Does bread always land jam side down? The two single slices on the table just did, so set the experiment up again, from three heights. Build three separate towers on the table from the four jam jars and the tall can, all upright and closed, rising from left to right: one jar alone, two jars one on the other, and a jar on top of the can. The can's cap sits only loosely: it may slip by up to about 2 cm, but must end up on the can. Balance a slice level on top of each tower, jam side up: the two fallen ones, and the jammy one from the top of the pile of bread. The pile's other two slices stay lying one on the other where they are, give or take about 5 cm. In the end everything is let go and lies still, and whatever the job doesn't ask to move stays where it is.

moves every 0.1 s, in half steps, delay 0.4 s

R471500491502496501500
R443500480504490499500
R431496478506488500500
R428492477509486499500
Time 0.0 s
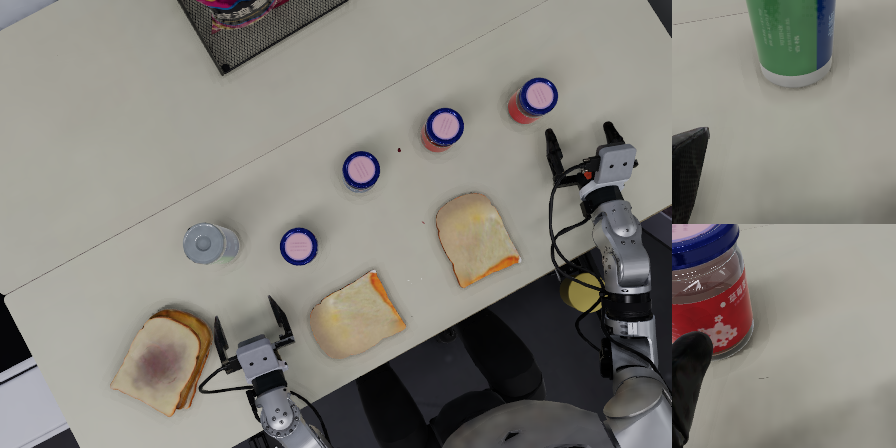C587 R596733302484535592599501516083e607715214 L463733231462534586593511536083e510717156

R424492476508486501500
R428494477508488501500
R426492476508488501500
R424494476509486499500
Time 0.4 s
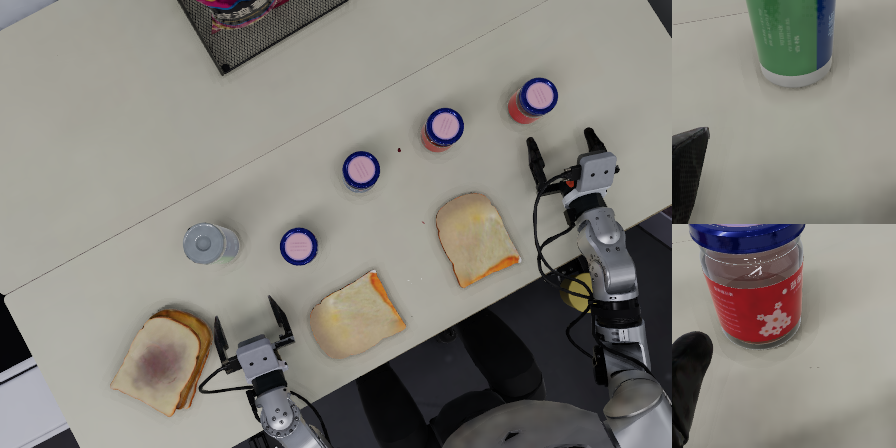C587 R587734299479534592598502522083e605716212 L463733231462534586593511536083e510717156

R428494477507486498500
R426496476506486500500
R424494474508488502500
R426492476508488502500
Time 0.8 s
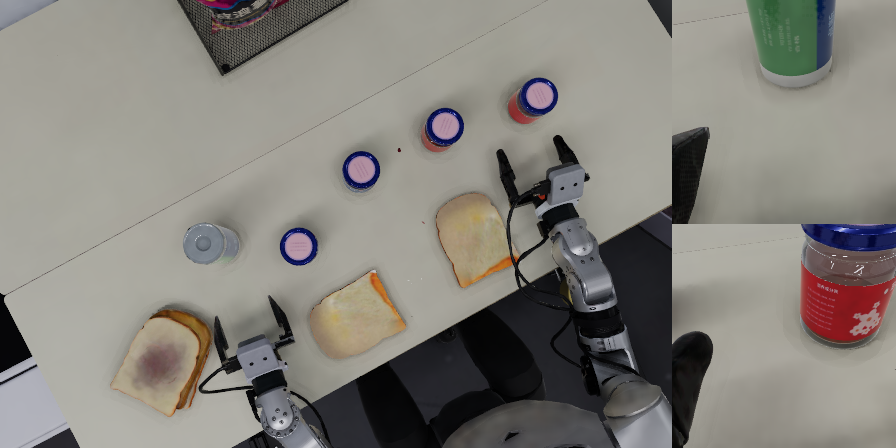C587 R575734294472530591596501529083e601718209 L463733231462534586593511536083e510717156

R450492484506492500500
R458494487504492499500
R460496487504492501500
R458496487504492501500
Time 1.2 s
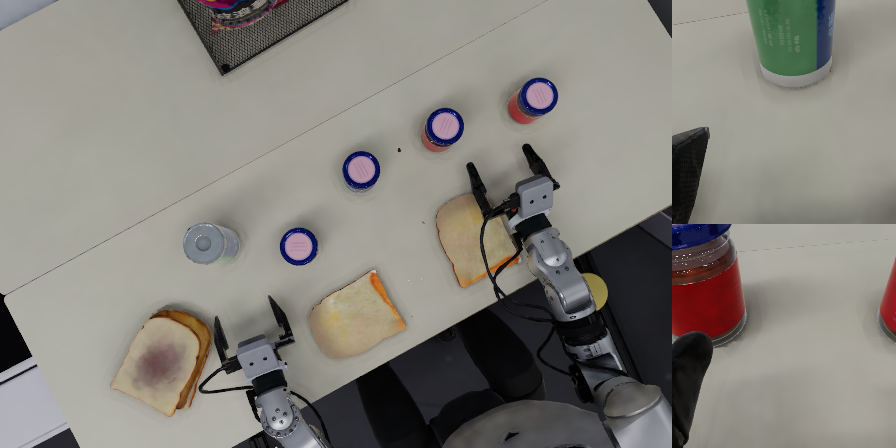C587 R563734290465527590593501536083e598719207 L463733231462534586593511536083e510717156

R464498488504494501500
R470496490504496501500
R473496493
R473496493502496501500
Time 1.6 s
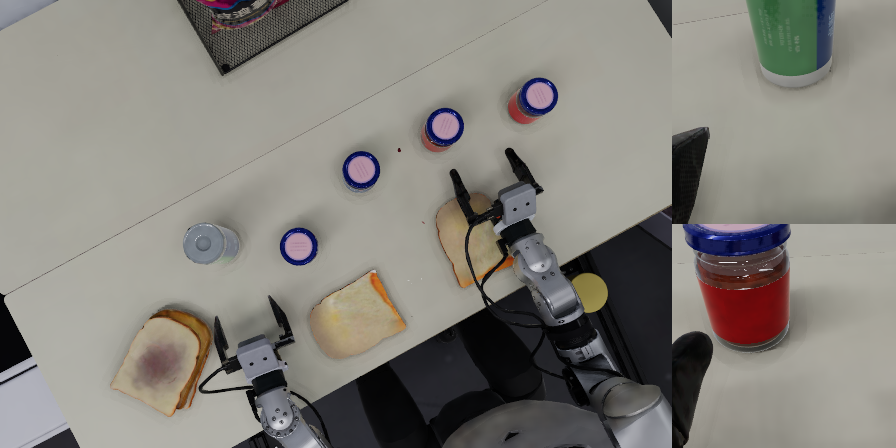C587 R556733288461525589592500540083e596719207 L463733231462534586593511536083e510717156

R473498492502494501500
R475498492502494501500
R479496493
R483496495
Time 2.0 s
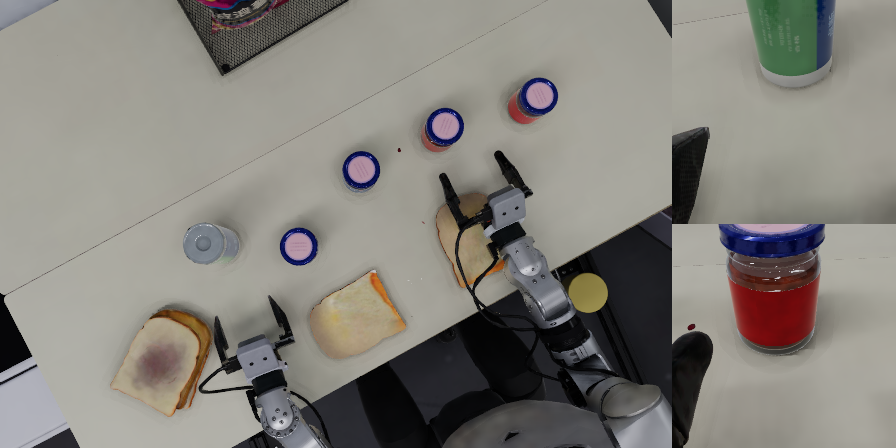C587 R552733287460524589591500541083e594720206 L463733231462534586593511536083e510717156

R487496496
R490496497
R490496497
R490496497
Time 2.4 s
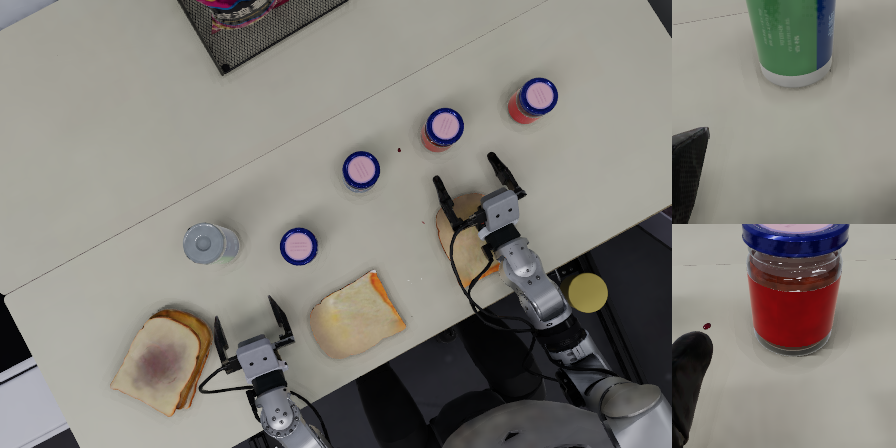C587 R550734286458523588590499543083e594720206 L463733231462534586593511536083e510717156

R492496498
R496496499
hold
hold
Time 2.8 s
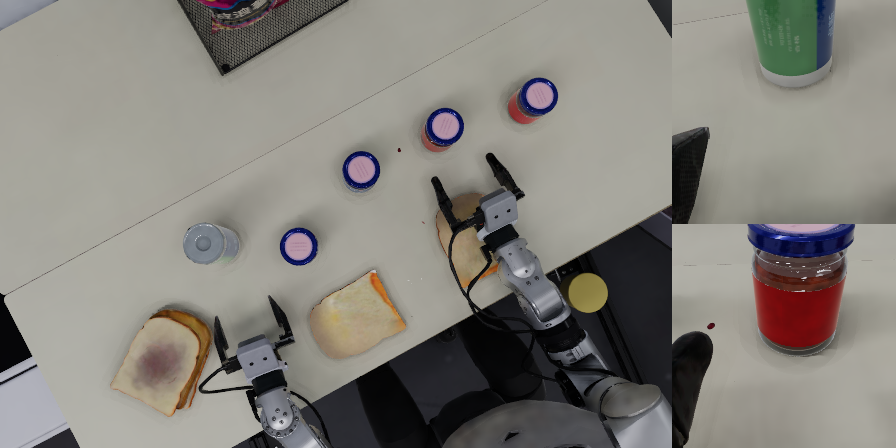C587 R549733286458523588590499543083e593720206 L463733231462534586593511536083e510717156

hold
hold
hold
hold
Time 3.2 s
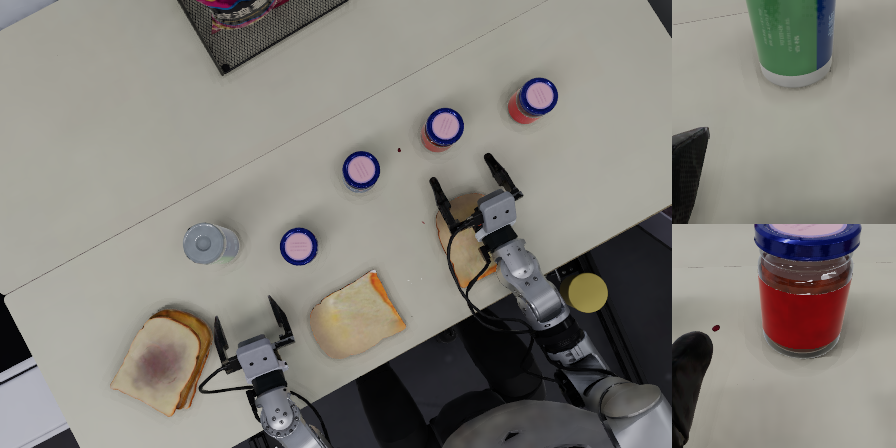C587 R549733285458523588590499544083e593720207 L463733231462534586593511536083e510717156

hold
R487504527 L499488516507488498500
R476508549 L499476529511476497500
R482514543 L502478528509480497500
R493518536 L500478525507480498500
R491512535 L500478527509480499500
R488508536 L501478530509480499500
R497508524 L500486519504486501500
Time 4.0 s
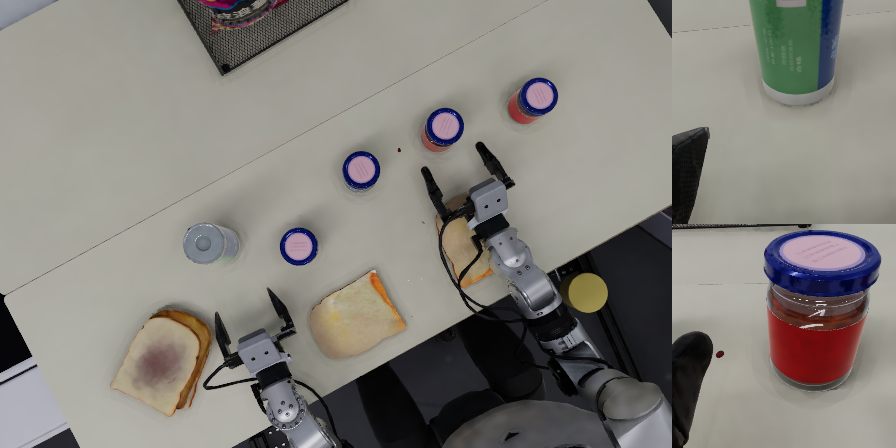C587 R545732291457521588590499544083e590719212 L463731234456530585590507544083e512718159

R500508521 L501488515504490501500
R498504520 L503486516504490501500
R498502520 L504486520506490500500
R498502518 L505486518506492502500
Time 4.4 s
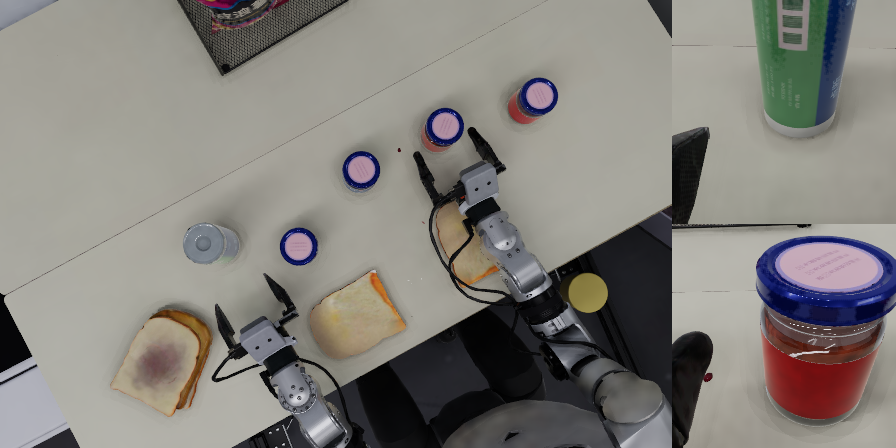C587 R542733296457522588590499544083e587717217 L463727238446527580583503555083e515720165

R498500518 L503488518504492501500
R498500518 L503486518504492501500
R498500518 L505488518504492499500
R500500513 L506494513
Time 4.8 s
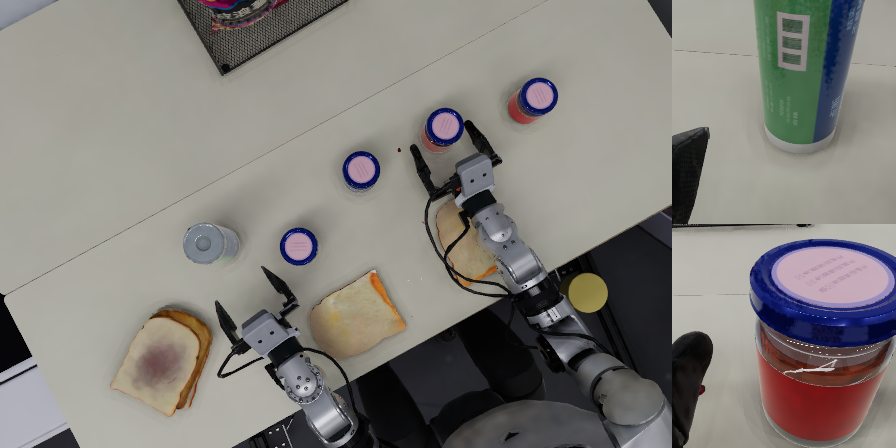C587 R541734299457523588590499544083e585716220 L463725240441525577579501561083e516720169

R504500508 L505496510
R505498506 L506496508
R503498505 L506496508
R505498506 L506496508
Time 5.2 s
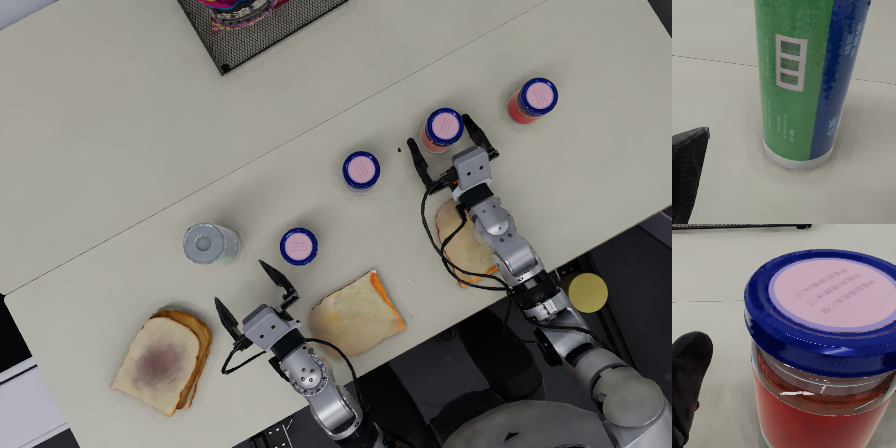C587 R540734302457523587590498544083e584715222 L462724242437523574576499565083e518721171

R503496505 L506496508
R501498503 L504498508
L503498505
hold
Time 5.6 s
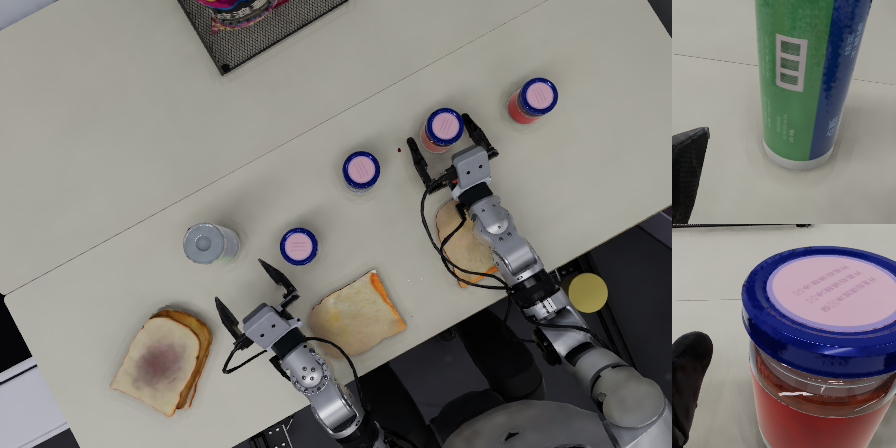C587 R540735302458523588590498544083e583715223 L462724242436523573575499566083e518721172

hold
hold
R500500500502500501460
R500500500500500500460
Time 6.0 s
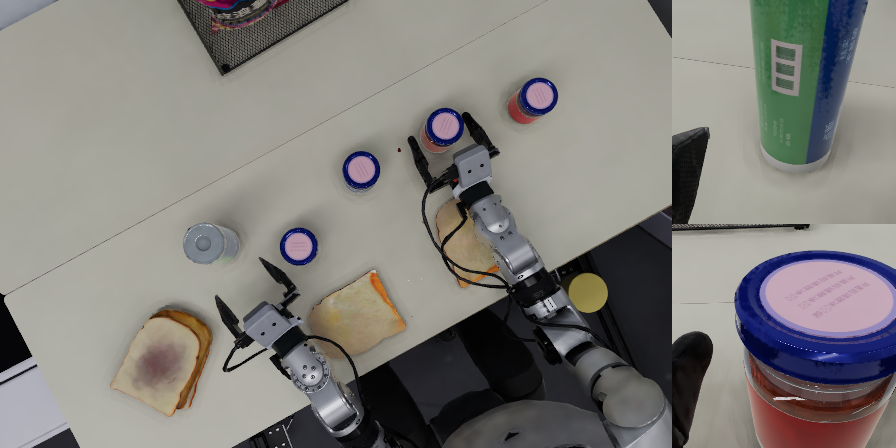C587 R540734302458523588590499544083e584715223 L462723243436523573575500566083e518721172

R500498500500500500460
R500500500500500500460
R500500500500500500460
R500500500500500500460
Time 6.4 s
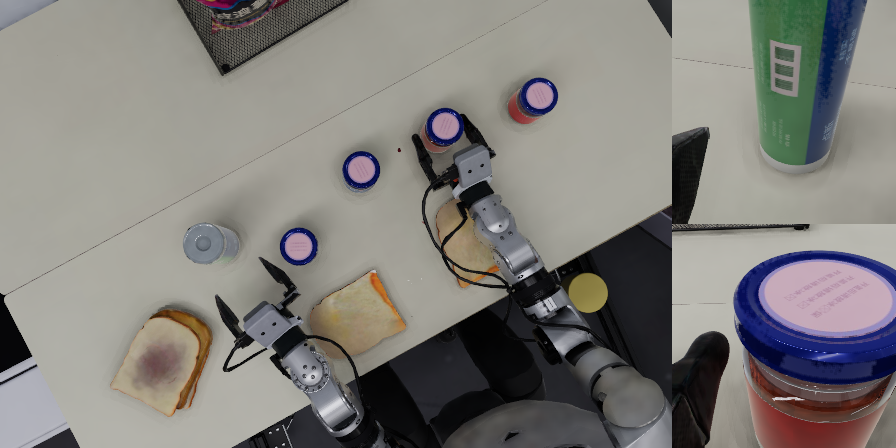C587 R540734302458523588590499544064e584715223 L462723243436523574575500566083e518721172

R491472495500498500490
R484442491500496500490
R476418488502494501490
R468406488505492504490 L493502508
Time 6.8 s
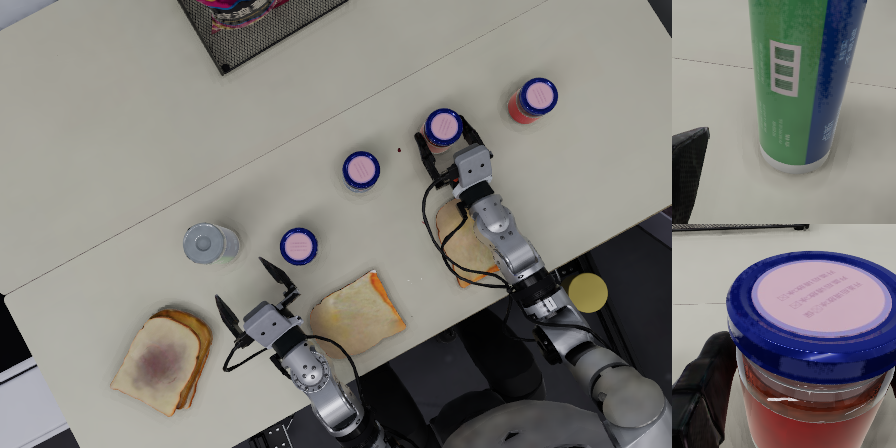C587 R540734302458523588590499544059e584715223 L462723243436523574575500566083e518721172

R467408485506490502490 L486504519
R465410485506490502490 L480506523
R453420477504486501490 L478506522
R444434472503484503490 L477504520
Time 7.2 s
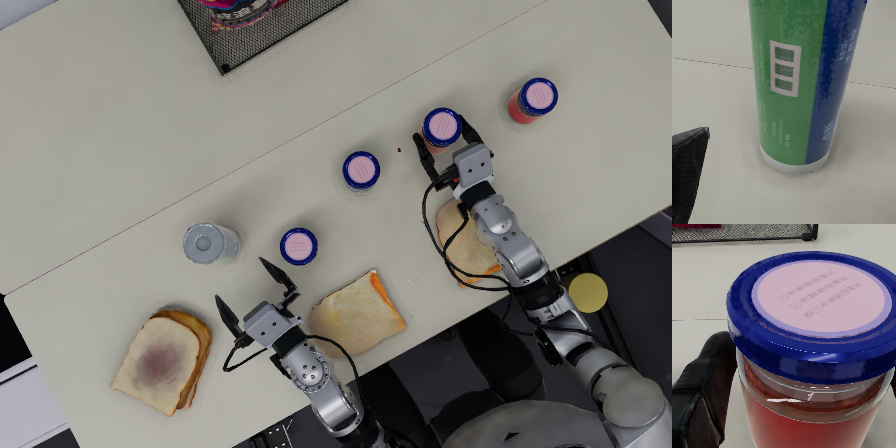C587 R538727301456525586589499546059e584715223 L462723243436523574575499566083e517720173

R439444468501484503490 L477504520
R432460464501482503490 L477504518
R427472460503480503490 L477502518
R426482462503480503490 L480500517
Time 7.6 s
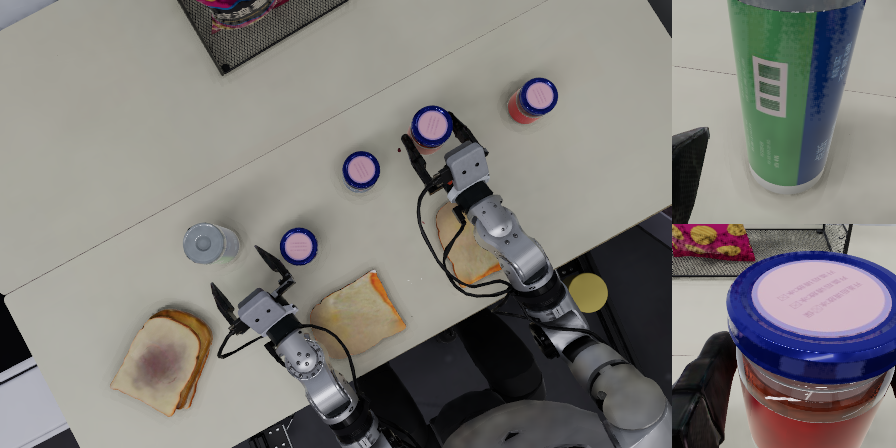C587 R531714298450524583585499552059e581713226 L460724248437523574576499565083e515720177

R447486475503486503490 L484500510
R456492480503488503490 L485500508
R458496480503488503490 L484496510
R458496480505490504490 L484496512
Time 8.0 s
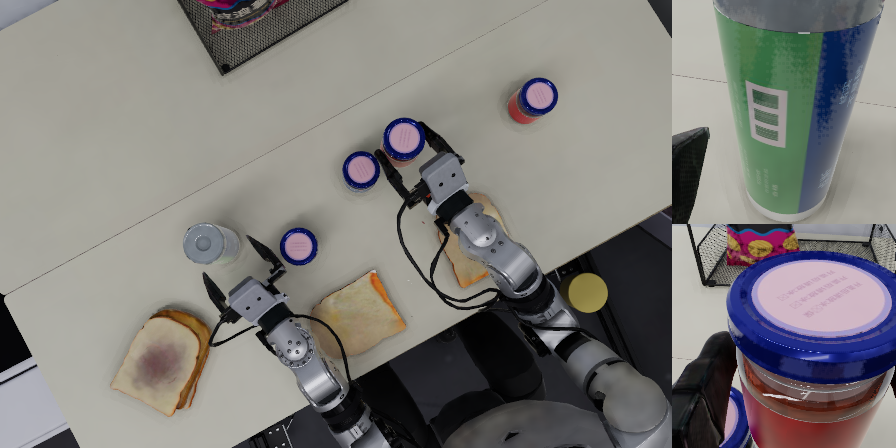C587 R520709291441525577579499561059e577711227 L457724252437523574576499565083e513718180

R460494481505490504490 L486496510
R467490485505492504490 L487496506
R479488493505496504490 L491496503
R487490496505496506490 L490496505
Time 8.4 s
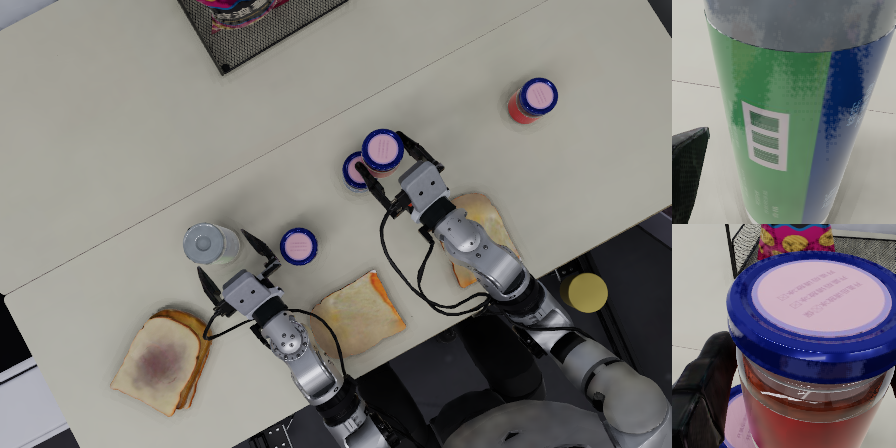C587 R514711288436526573575499566059e575711227 L455725254437524574576499565083e511717182

R490494497505498506490 L489494509
R492500498505498504490 L486492510
R494504500 L484494510
R492502499 L484494510
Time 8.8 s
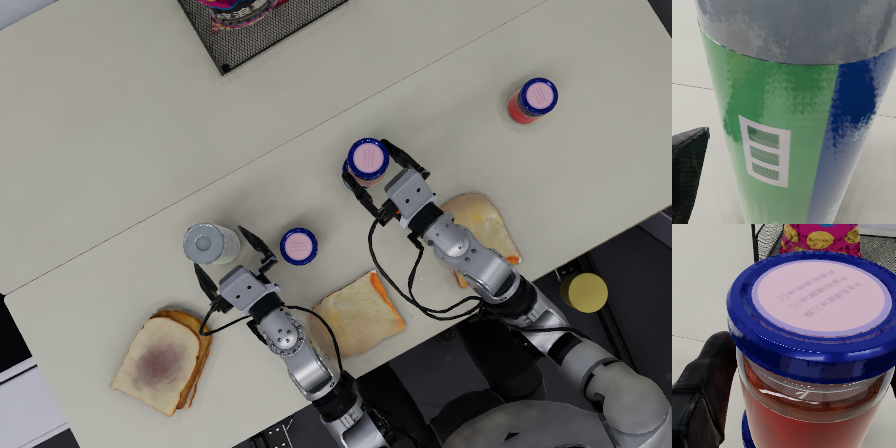C587 R509712285434526570572499569059e573711226 L454725255437524574576499565083e510716184

R494502498 L489494507
R494502498 L493494502
R497500497 L494494500
R497500497 L494492500
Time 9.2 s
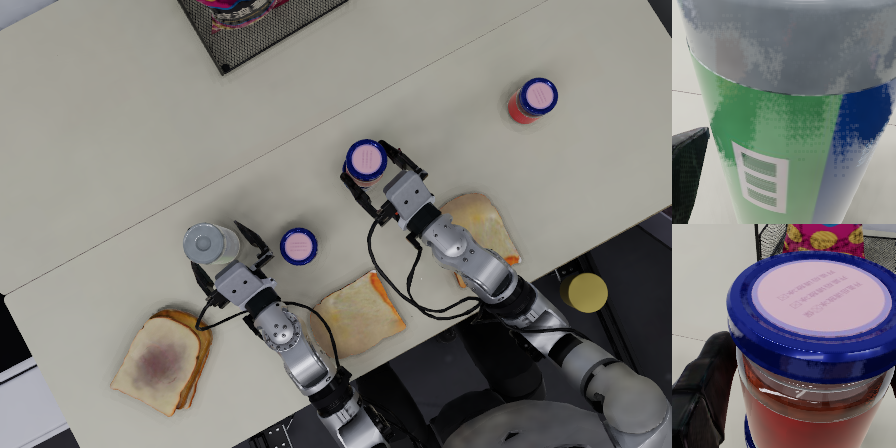C587 R509713285433525570572499569059e574711226 L452725257437524574576499565083e509715186

R497500497 L496492501
R497500497 L496490501
R497500497 L496492501
L497494501
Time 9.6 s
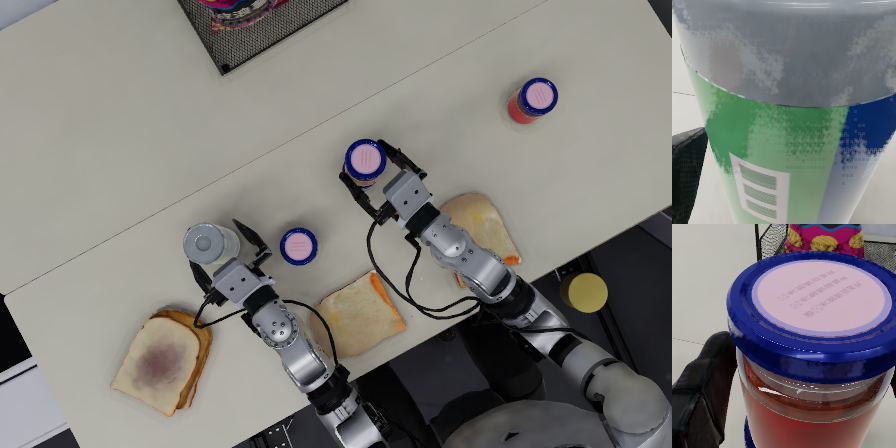C587 R509713286433523570572499570059e574711226 L452725258437524574576500565083e508715186

hold
hold
hold
R500500500500500500525 L500502500500500500460
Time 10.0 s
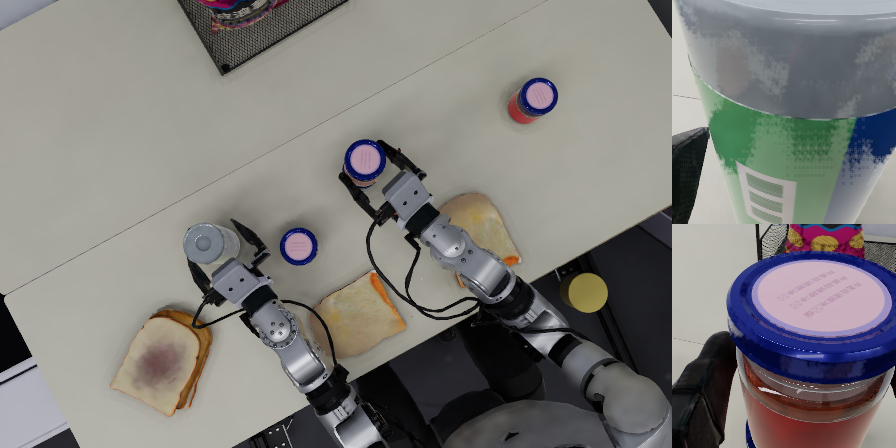C587 R508713285433523570572499570059e574711225 L451725258437523574576500565083e508715186

R500500500500500500525 L500500500500500500460
R500500500500500500520 L500500500500500500460
L500502500500500500460
L500502500500500500460
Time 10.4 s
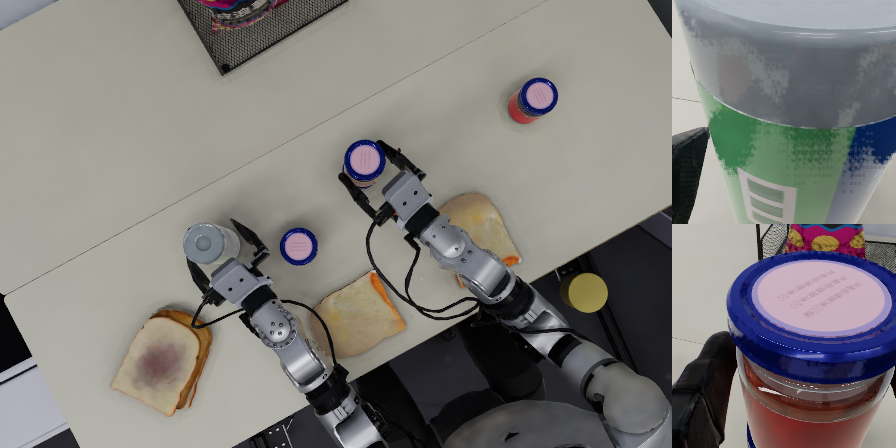C587 R508713285433523570572499570061e574711225 L451724258436523574576500565076e508715186

L500502500500500500460
hold
R521500479
R543500457
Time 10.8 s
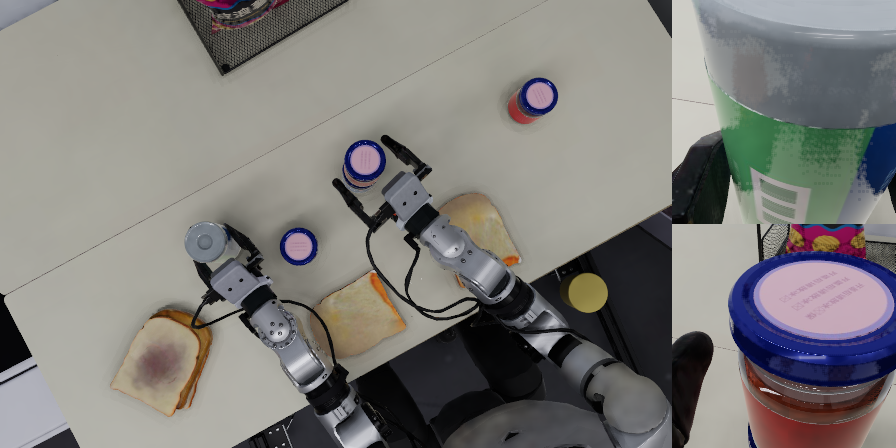C587 R508713285432523570572499570083e574711225 L451724258436523574576500565060e508715186

R545496451
R551492458
R561498461502504501500
R554498469
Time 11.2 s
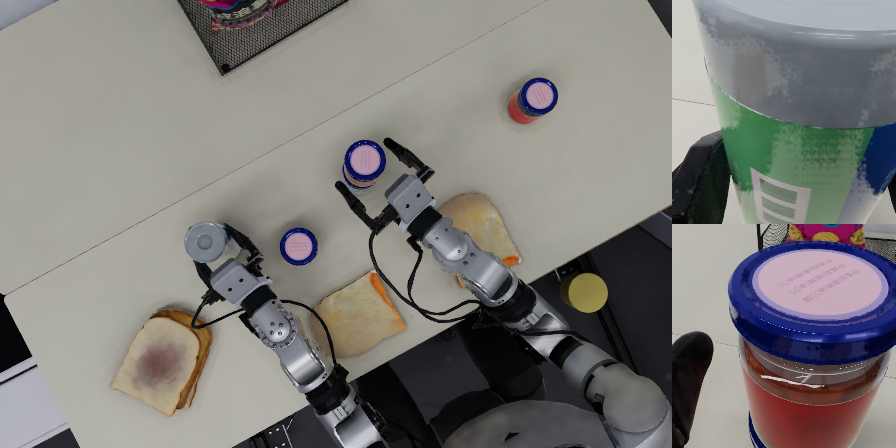C587 R510714283432524570572500570083e575713224 L451724258436522574576500565060e508715186

R551502493502506501500 L509472499500506500490
R553512511502510501500 L515442499500510500490
R565520521499512502500 L520416498502514501490
R545510516499508502500 L515434500504510501490
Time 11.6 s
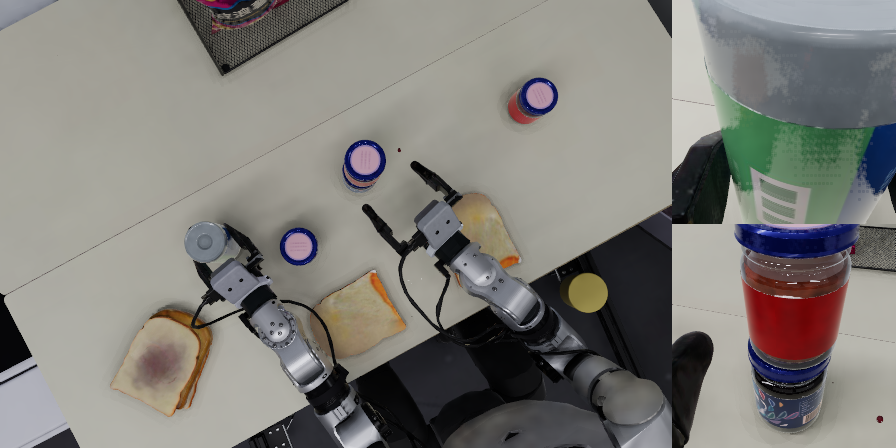C587 R520715275433523571573499569083e583717217 L451724258436522574576500565060e508715186

R543510518499508502500 L521436500504514501490
R548516520499510502500 L526428498504516501490
R562522524500514500500 L530408497506520502490
R543514518500510500500 L523434499504514499490
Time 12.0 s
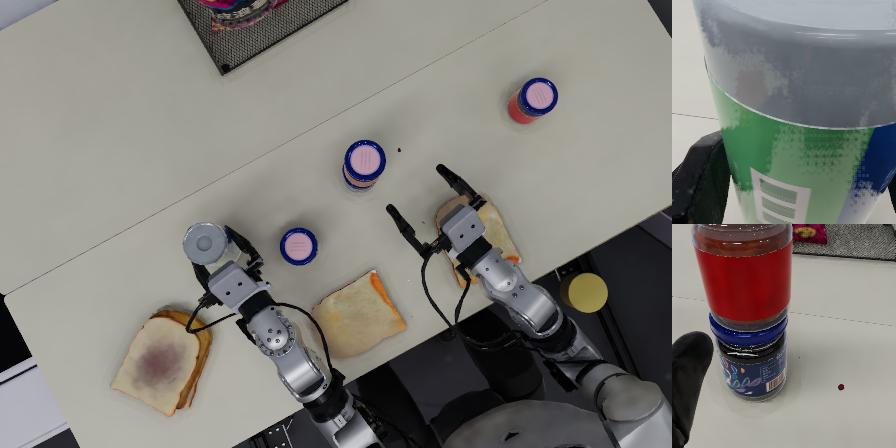C587 R530717276437523574576498565083e589719213 L452717257440524576579501562060e506714186

R546516519498510499500 L534450492504520499490
R558522523498512499500 L550454487503528499490
R560524523498512499500 L551450485504528501490
R561522526500512500500 L560464481503532499490
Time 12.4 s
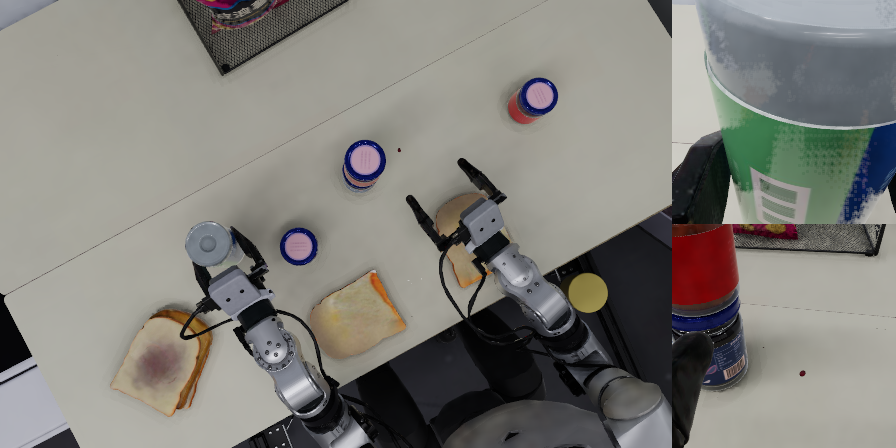C587 R537719279442522578580499560083e593719211 L456705256447524581584501554060e503712186

R567524528498514499500 L572474477503536499490
R554520521498512499500 L557482480504528499490
R553520519497512501500 L560486483504530499490
R558522521500512500500 L568490484504534499490
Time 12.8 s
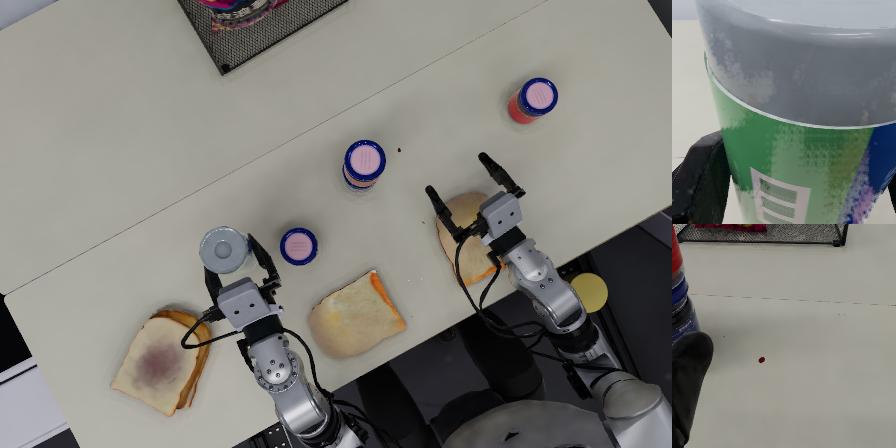C587 R546721283446522581583499555083e596719209 L464698254460524588591501541060e500711184

R551520518498510499500 L555490486502528501490
R549518518498510499500 L560492496503528499490
R553518519498510499500 L568494503503530499490
R550518516500510500500 L564498504503528499490
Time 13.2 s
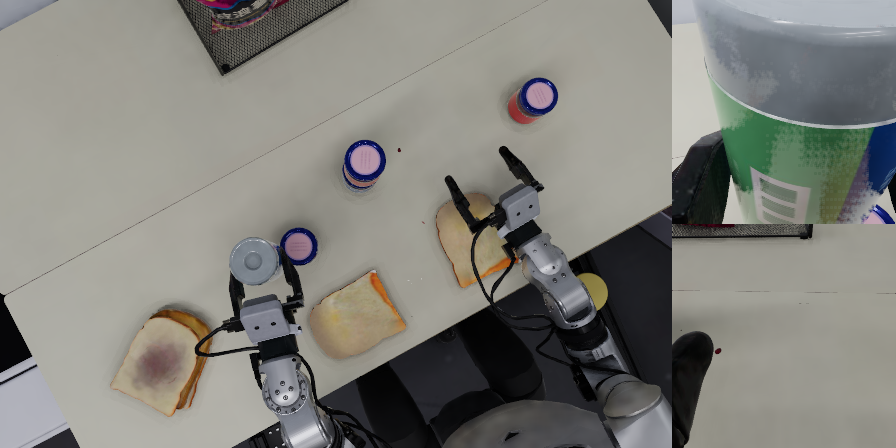C587 R554724286451522585587499550083e599719208 L475696251478524595597500523060e498711181

R546516515500510500500 L565504514503528499490e498500493
R544516514498510499500 L567504526503526499490e499500502
R544516514498510499500 L575504536503528499490
R544516514498508499500 L574508538503526499490
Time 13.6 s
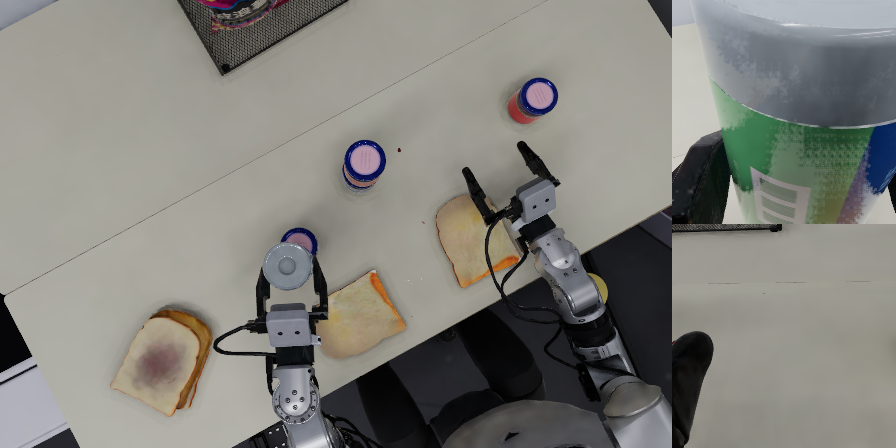C587 R561727289456522587589499546083e601718208 L486695250495523597600500505060e498712179

R543516511498508499500 L576512539503526499490
R544516512499508497500 L573514540503526499490
R533512508499508497500 L544506527504516499490
R531510508499506497500 L545510525504516499490
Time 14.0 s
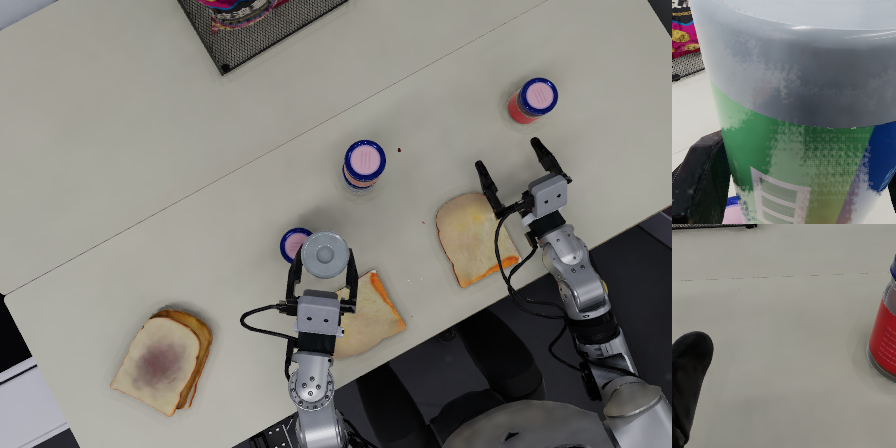C587 R567729291459522589591500542083e602718208 L499697255512524596599500488060e498712179

R533510508498506499500 L555514526504518499490
R537512510498508499500 L570520531503524497490
R529508507500506500500 L548508521505516497490
R527506507500506500500 L545510525504514499490
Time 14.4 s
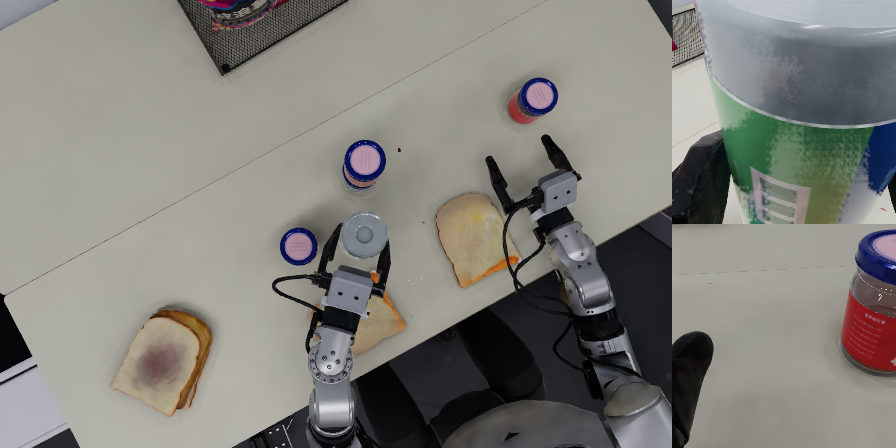C587 R571730293462522590592499539083e603718208 L510700260525524594597499474060e500712182

R529506507 L551514531504514499490
R533508508499506497500 L566520538504518499490
R527506507 L544510527504512499490
R525506506500506500500 L540510532504508499490
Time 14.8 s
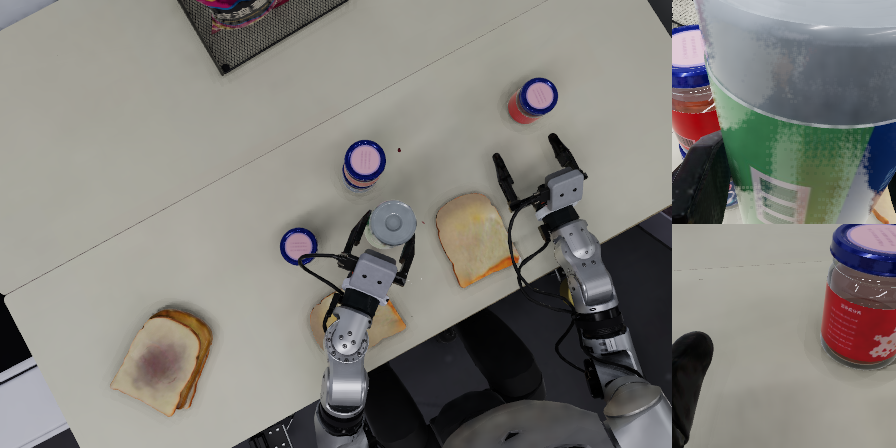C587 R574732294464522591593500537083e603718208 L520705264536525590593499463060e502712184

R525506508 L545512542505506497490
R527506508500506500500 L557518552505508497490
R522504505 L535510534504504499490
R522502505 L532508539
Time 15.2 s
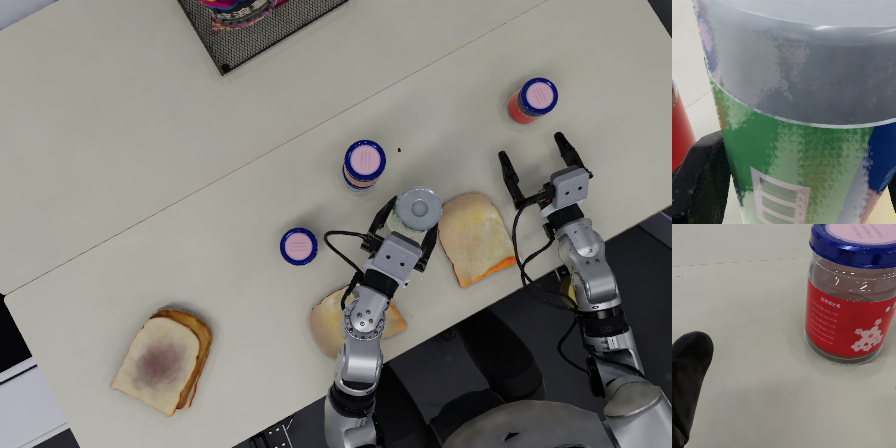C587 R577733295466522591594499535083e604717209 L529709269544525586589499455060e505712188

R522502505 L539508550
R523504505499504497500 L546512559505500497490
R522502505 L531508541
R520502504 L523510534
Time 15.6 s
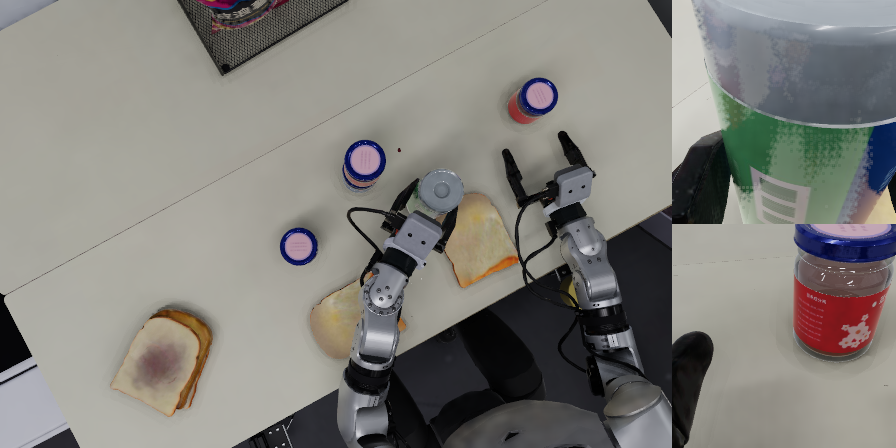C587 R578733296467522592594500534083e604717209 L537714276548525584587499451060e509712194

R518504504500504500500 L521510532505498497490
R518504504 L524508531505500497490
R518502504 L519504525505500497490
R516502503 L517500520507500498490
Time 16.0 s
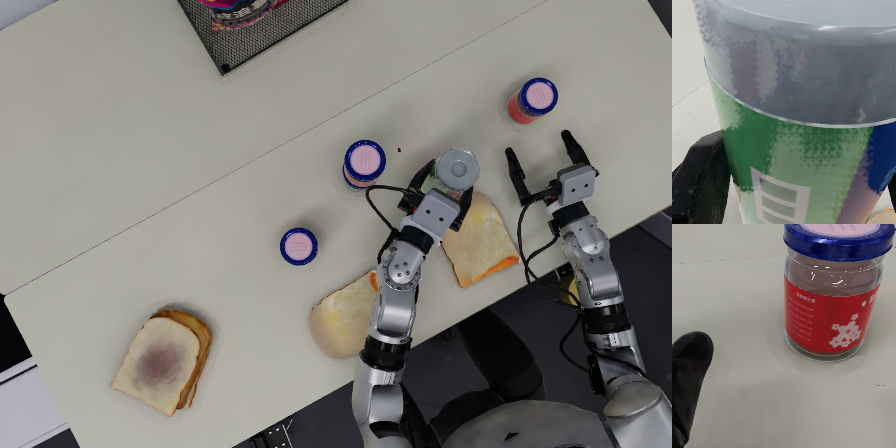C587 R580734296468522592594499533083e604717209 L543718283548526584587499451060e514710200

R516500503 L514498515508500496490
R514500502 L510498514507500498490
R514500502 L511496512505500497490
R516500503 L511494512505500497490
